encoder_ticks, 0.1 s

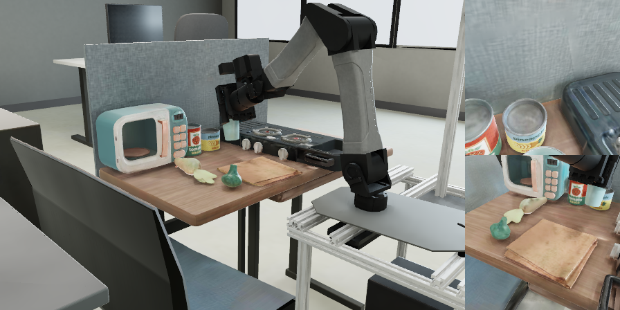R joints -6 104 60 22 13 3, 500 -89 99, 88 -32 -36, -33 -94 3, 46. Camera -388 761 379, 69 -67 -29, -70 -72 0
1978,3228,2726,2302,2193,2082,46

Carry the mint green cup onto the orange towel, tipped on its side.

1977,3199,2790,2036,2152,2087,1
